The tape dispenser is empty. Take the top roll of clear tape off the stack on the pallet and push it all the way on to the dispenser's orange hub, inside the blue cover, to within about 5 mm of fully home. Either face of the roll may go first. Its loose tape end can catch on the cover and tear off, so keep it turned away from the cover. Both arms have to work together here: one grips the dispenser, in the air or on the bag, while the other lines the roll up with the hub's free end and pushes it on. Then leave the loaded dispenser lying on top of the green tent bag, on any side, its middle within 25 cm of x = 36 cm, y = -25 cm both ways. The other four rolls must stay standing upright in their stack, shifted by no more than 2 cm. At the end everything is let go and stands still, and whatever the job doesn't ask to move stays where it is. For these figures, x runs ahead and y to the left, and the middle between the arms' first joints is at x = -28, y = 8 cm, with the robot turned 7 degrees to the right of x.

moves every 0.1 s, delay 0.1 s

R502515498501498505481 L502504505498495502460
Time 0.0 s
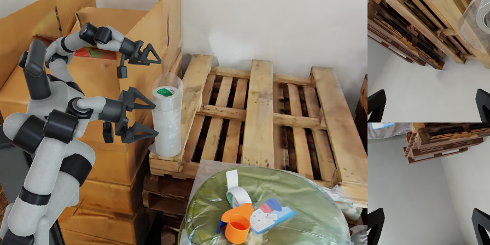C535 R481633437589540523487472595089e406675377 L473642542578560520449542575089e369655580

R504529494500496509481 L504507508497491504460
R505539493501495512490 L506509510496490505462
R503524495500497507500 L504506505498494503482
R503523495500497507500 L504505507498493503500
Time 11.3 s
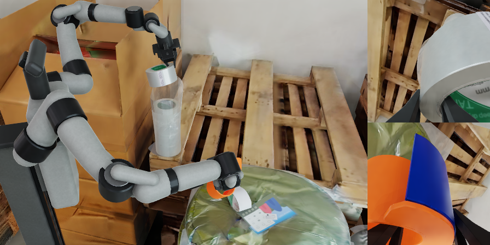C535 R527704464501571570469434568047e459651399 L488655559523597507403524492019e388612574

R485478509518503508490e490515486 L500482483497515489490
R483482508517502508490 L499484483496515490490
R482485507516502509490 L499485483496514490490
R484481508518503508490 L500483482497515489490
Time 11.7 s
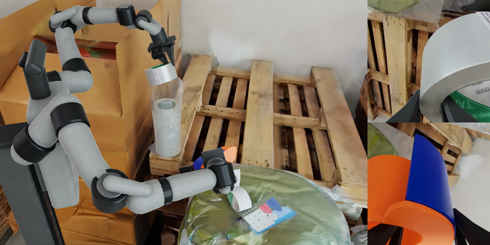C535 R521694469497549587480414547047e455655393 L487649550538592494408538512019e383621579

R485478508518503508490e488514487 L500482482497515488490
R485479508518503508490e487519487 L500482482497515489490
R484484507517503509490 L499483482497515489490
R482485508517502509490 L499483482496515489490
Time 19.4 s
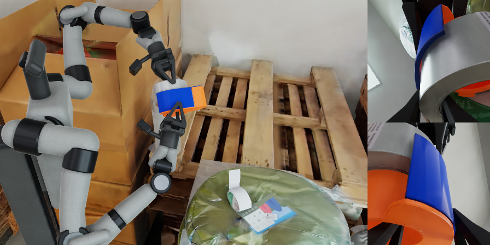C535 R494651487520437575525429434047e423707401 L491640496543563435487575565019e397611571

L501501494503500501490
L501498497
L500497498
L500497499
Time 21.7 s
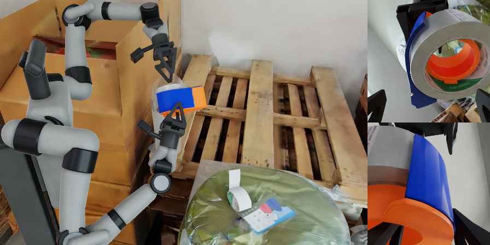C535 R494651487521437575525430434047e423708401 L488637504527568431489573568089e401610569

L500515507500503505500
L500516507500503506500
L500514507500503506500
L500514506500502505500
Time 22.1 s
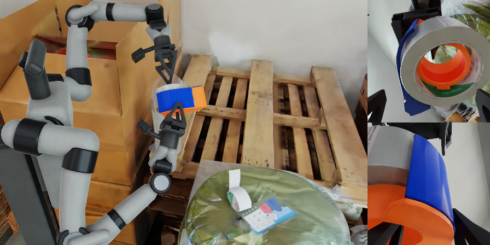C535 R494651487521437575525430434047e423708401 L488640505519568430489573568089e404610568

L499514505500502504500
L499511504500501503500
L501508504
L500507503
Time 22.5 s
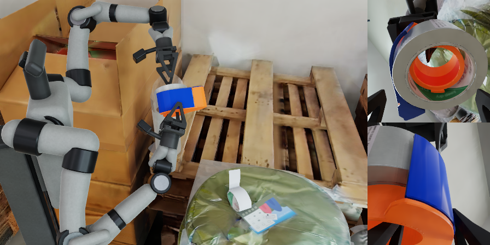C535 R494651487521437575525430434047e423708401 L488642506516569429489573568089e406611568

L500507503
L500507503
L500507503
L499506502
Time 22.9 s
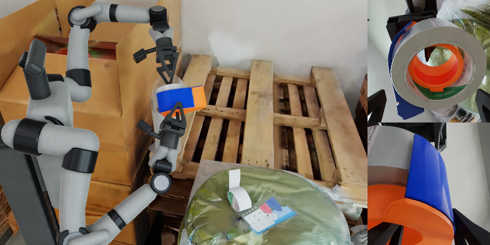C535 R494651487521437575525430434047e423708401 L488642507516569429488573568089e406611568

L500504501
L500502501
hold
hold
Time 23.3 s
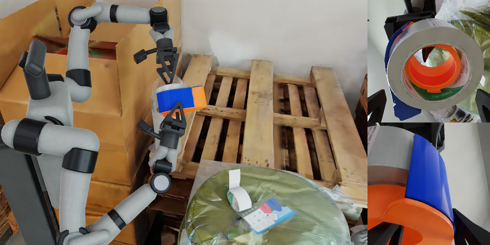C535 R494651487521437575525430434047e423708401 L488643507516569429488573568089e406611568

L500503498
L501505496
L500505495
L501504494
L501503492
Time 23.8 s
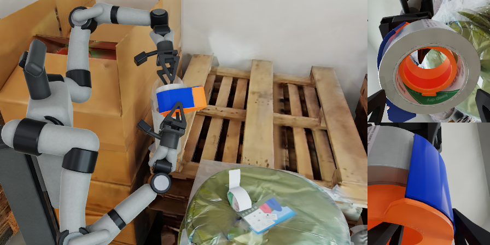C535 R494651487521437575525430434047e423708401 L488645506515569429487572568089e407612568

L501503493
L500504494
L501503493
L501503493
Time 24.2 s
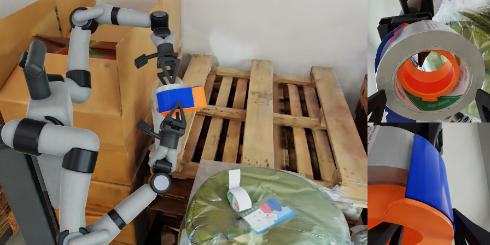C535 R494651487521437575525430434047e423708401 L488647505515569429487572568089e407612568

L501503494
L501504493
L500504493
L500504493
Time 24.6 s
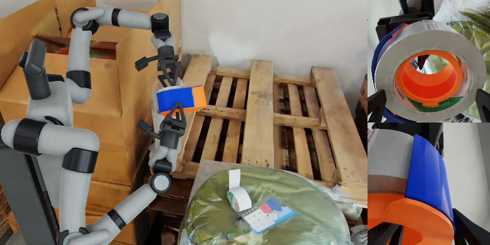C535 R494651487521437575525430434047e423708401 L489648503515569429487572568089e408613568

L501504493
L501503494
L500504494
L501503493
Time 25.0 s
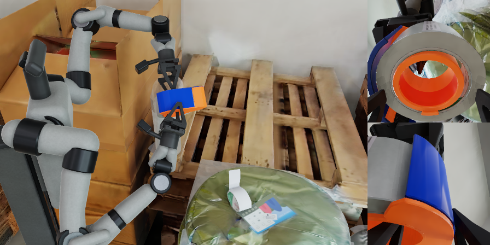C535 R494651487521437575525430434047e423708401 L489650501515569429487572568089e409613568

L500503493
L501503493
L501504493
L501504493
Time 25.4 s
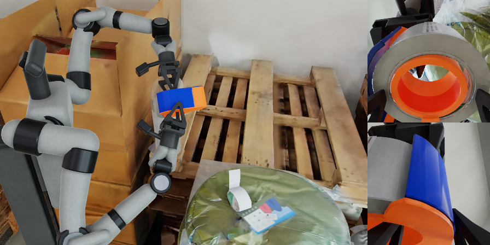C535 R494651487521437575525430434047e423708401 L490652500516569429487572568089e409614568

L499503495
L498502495
R498498501 L498501495
R498498501 L498501495
R499499501 L498501495
R499499501 L500500500500500500500
R499499501
R499498501
R499499501
R499499501 L498492505
L497486513
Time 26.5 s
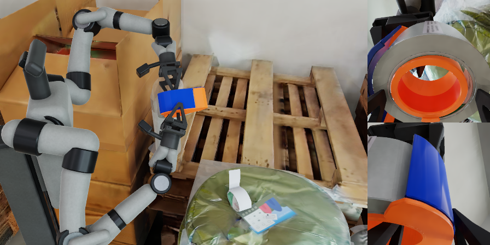C535 R494651487521437575525430434047e423708401 L490652499516569429487572568089e409614568

R505514499498503503490 L497485516
R512531497496507507490 L499482513
R516542496495509509490e476513506 L498483511
R513531495496507507490e481511507 L499488508
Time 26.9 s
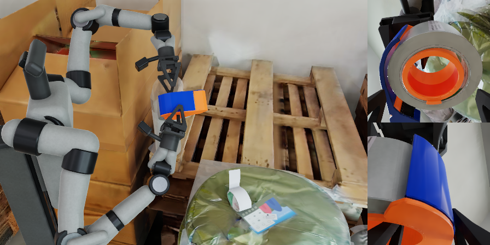C535 R495656487526440576525429435047e421709401 L489648504515570430486572568089e408613568

R514529494496507507490 L501492504
R515532493495509508490 L500496501
R518541492494510510490 L501497501
R512529493496507507490 L501497500
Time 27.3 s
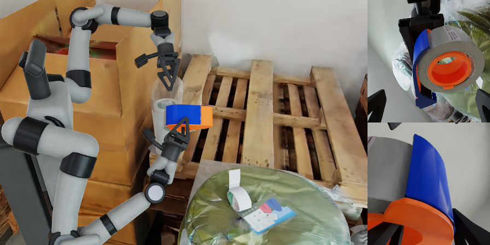C535 R501670485541449576526427437047e414712402 L489647506515570430487572568089e407612568

R513526491496507506490 L501497500
R517529489495509507490 L500498500
R519536487495510510490e485506505
R520537485494511511490e485505505
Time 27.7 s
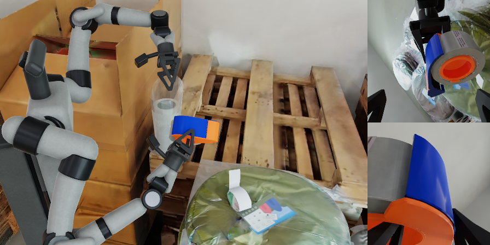C535 R505678483550456575526425439047e411712403 L489646506515569430487572568089e407612568

R520535483494511511490
R519530484494510509490
R519529482494509509490
R521530480494510511490
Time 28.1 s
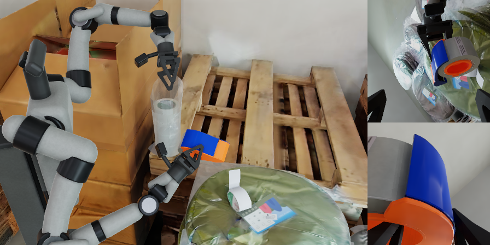C535 R513689477565469570528424441047e407714404 L489646506516569429487572568089e407612568

R521528480494509510490
R520526479495509510490
R522523475495510510490
R521521475495510510490
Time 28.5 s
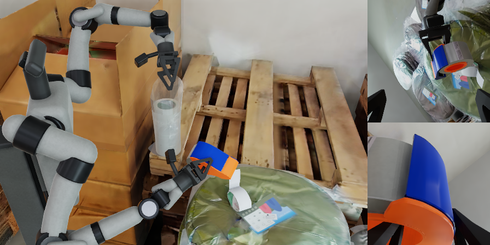C535 R521698470576484563530423444047e406714403 L489646506516569429487572568089e407612568

R521521476495509510490
R522521475495509510490
R522517475496509509490
R522517475496509509490
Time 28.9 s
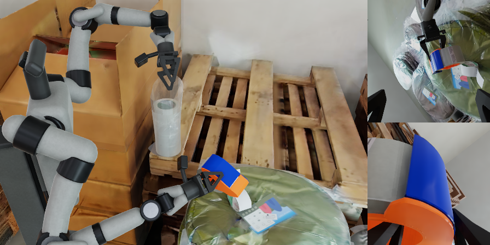C535 R529706461584499554534424445047e407714403 L489646506516569429487572568089e407612568

R523519474495509510490
R522517474495509509490
R523516473495510509490e511500504
R523517473494510510490e513500505
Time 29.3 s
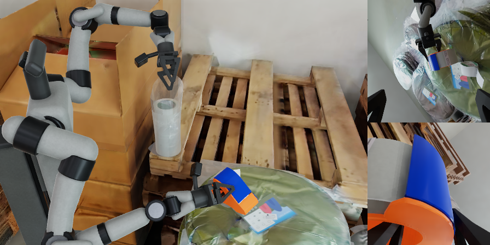C535 R539713451590514542538426445047e412713404 L489646506516569429487572568089e407612568

R522516474494509509490
R522518476495509508490
R522521477495508508490
R520520479495508507490
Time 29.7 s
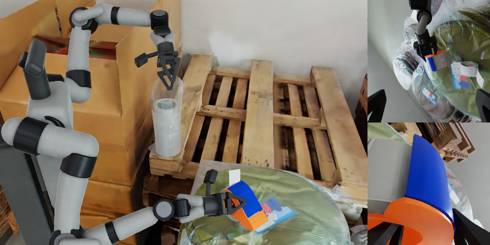C535 R547719443591527531540427445047e417713405 L489646506516569429487572568089e407612568

R512514487496505505490
R508514495498503502490
R508516497
R507517498499501501490
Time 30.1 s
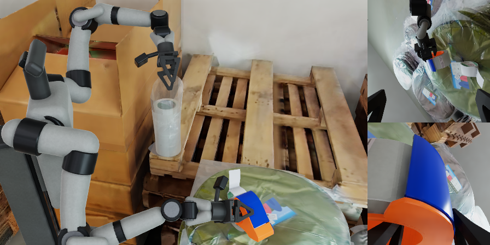C535 R551725439591533524541427445047e422712407 L489646506516569429487572568089e407612568

R505513497
R505507498
R504507498498501500490
R504508497
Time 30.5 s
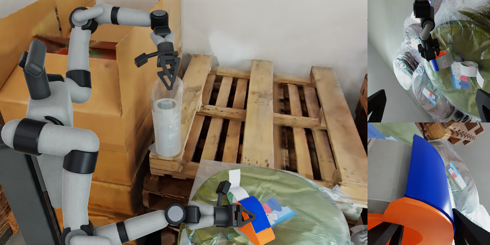C535 R553730439591535524542428445047e423712408 L489646506516569429487572568089e407612568

R504508497
R503509496
R502506497
R502503498
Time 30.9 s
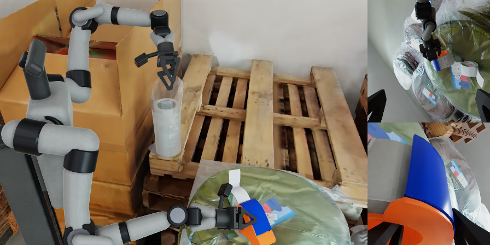C535 R554733439591535523542428445047e424712409 L489646506516569429487572568089e407612568

R501501498
hold
R500501498
R500501498
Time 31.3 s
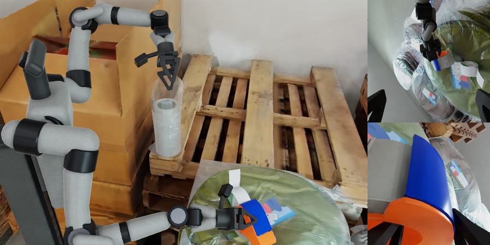C535 R555733439591535523542428445047e425712409 L489646506516569429487572568089e407612568

R500502498
R500502498
hold
hold
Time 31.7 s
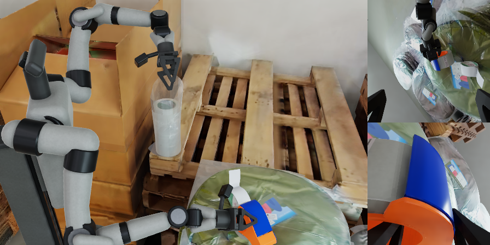C535 R555733438591535523542427445047e425712409 L489646506516569429487572568089e407612568

hold
R501503501
R502505501
R503506502
R503504503
R504504503
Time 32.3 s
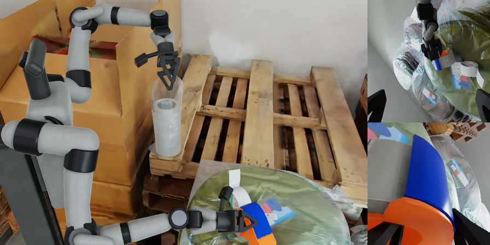C535 R555736438591536522542427446047e425712409 L489646506516569429487572568089e407612568

R504504502
R503505502
R503506502
R502508502
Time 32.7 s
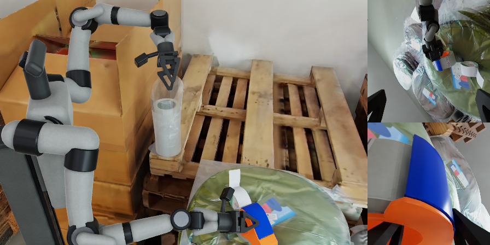C535 R557737439591534522541427446047e427712410 L489646506516569429487572568089e407612568

R500500500500500500490
R500500500
hold
R500503499
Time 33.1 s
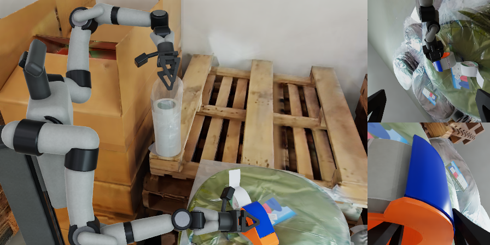C535 R557737440591534523541426446047e428712411 L489646506516569429487572568089e407612568

R502502501
R505502503
R506502504
R504502503
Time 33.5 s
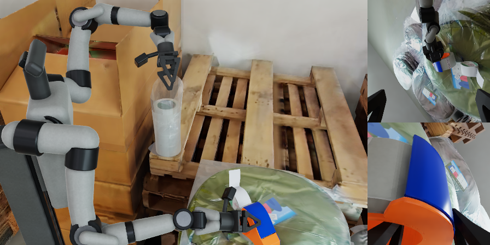C535 R559737440591534523541426446047e429711411 L489646506516569429487572568089e407612568

R501501501
hold
hold
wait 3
R499501501500500500526
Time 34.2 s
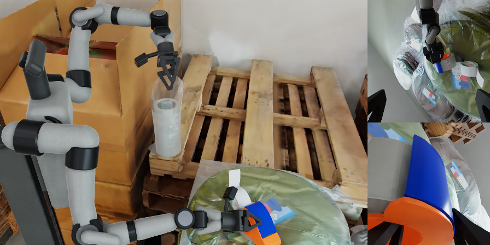C535 R559737440591534523541426446047e430711412 L489646506516569429487572568089e407612568

R499501500500500500526
R500501500500500500524
R499504499500500501506
R499503499
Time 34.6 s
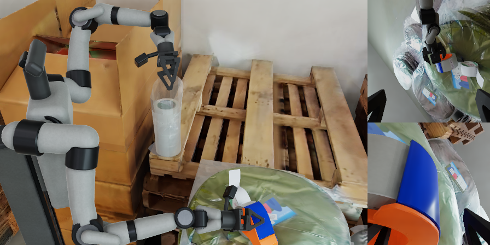C535 R560737441592533523540426446071e429711412 L489646506516569429487572568089e407612568

R499503499
R499503499
R499502500
R499502500
R493500495
R486499491
R481500489
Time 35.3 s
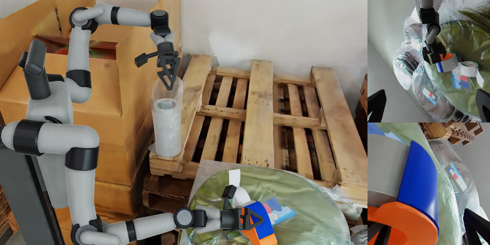C535 R557736441592532524540426447071e427712411 L489646506516569429487572568089e407612568

R481501486
R481493487
R480486487
R481480489
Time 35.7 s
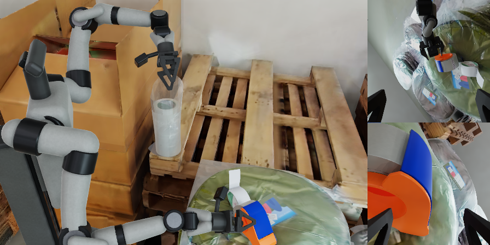C535 R551733436592532524540426447071e421712407 L489646506516569429487572568089e407612568

R482480489
R489490493
R495499497
R498504498
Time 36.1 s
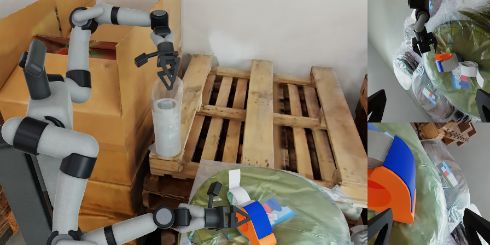C535 R546725433592532523539425447071e415712403 L489646506516569429487572568089e407612568

R498504499
R499504500
R499503500
R499502499
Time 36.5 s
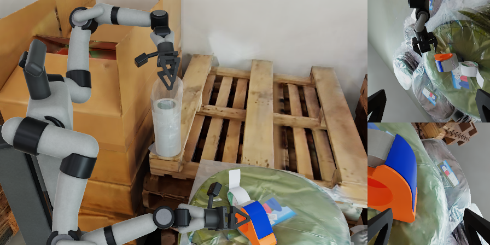C535 R546725433592532523540425447071e415712403 L489646506516569429487572568089e407612568

hold
hold
hold
hold
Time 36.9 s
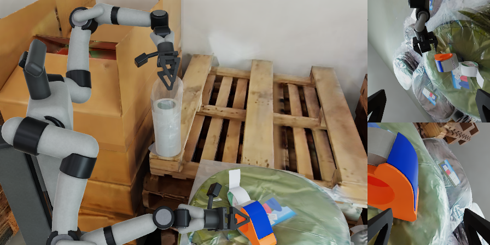C535 R546726433592533523540426447071e415712403 L489646506516569429487572568089e407612568

R503510501500500500460
R505519503500500500460
R506524504500500499460
R506518506500500498463
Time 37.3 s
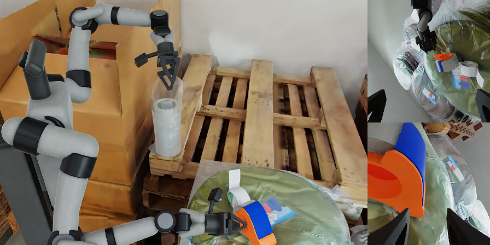C535 R546733432591535523542427446029e416712404 L489646506516569429487572568089e407612568

R506508502500500498479
R507504504
R509504505
R508506506
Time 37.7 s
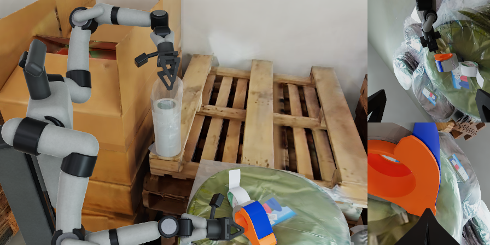C535 R548739433591535523542427446000e418713406 L489646506516569429487572568089e407612568

R506502505
R507498505
R508496506
R509496507
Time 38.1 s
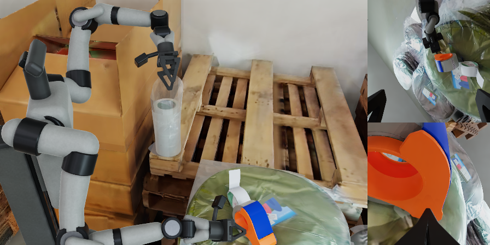C535 R550741434591535523542427445000e420713407 L489646506516569429487572568089e407612568

R508496507
R507496506
R505496505
R503496503
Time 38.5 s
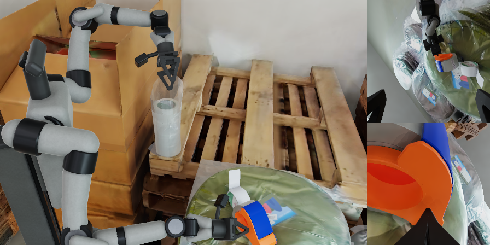C535 R552741435591535523542427445000e422713409 L489646506516569429487572568089e407612568

R501496503
R501496503
R501497503
R501497503
R501497503
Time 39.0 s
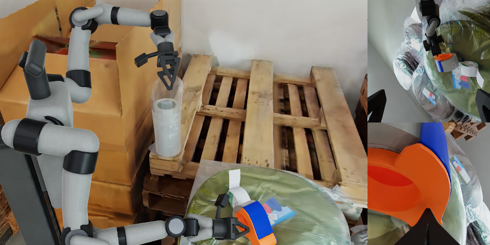C535 R552741436591534523541427446000e423713409 L489646506516569429487572568089e407612568

R501498501
R501498500
R503499502
R505500503
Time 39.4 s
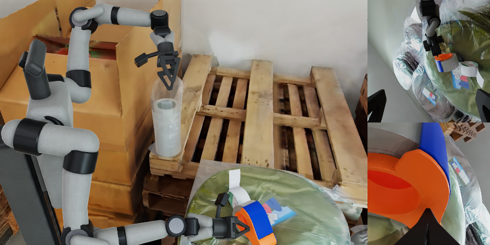C535 R553740436591534523541426446000e423713409 L489646506516569429487572568089e407612568

R506501504
R506500503
R506501503
R506501503
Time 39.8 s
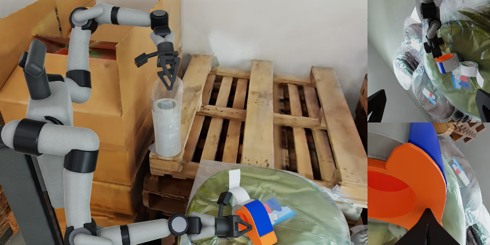C535 R555741438591534523541426446000e425712410 L489646506516569429487572568089e407612568

R503501502
hold
hold
hold
